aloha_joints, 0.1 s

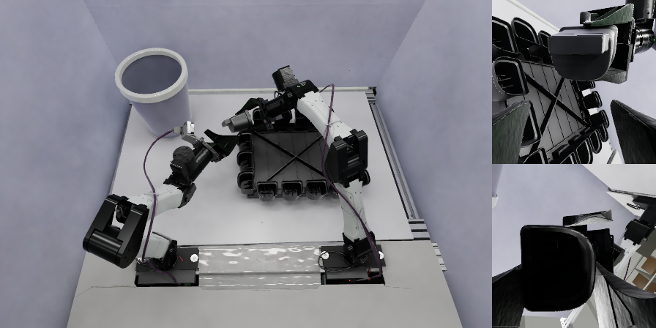R joints 24 131 127 -57 -55 89, 401 50 240, -9 85 -52, -79 -37 -48, 60. L joints -24 77 26 51 10 -55, 342 96 217, 84 -55 0, -31 -47 83, 85. Camera -169 45 960, 49 0 -87, -2 -100 -1
[-0.421, 1.347, 0.452, 0.892, 0.167, -0.967, 0.99, 0.419, 2.279, 2.212, -1.001, -0.963, 1.553, 0.70]

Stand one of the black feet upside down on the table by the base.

[-0.412, 1.363, 0.365, 1.136, -0.007, -1.174, 0.99, 0.472, 2.320, 2.220, -0.981, -1.018, 1.700, 0.23]
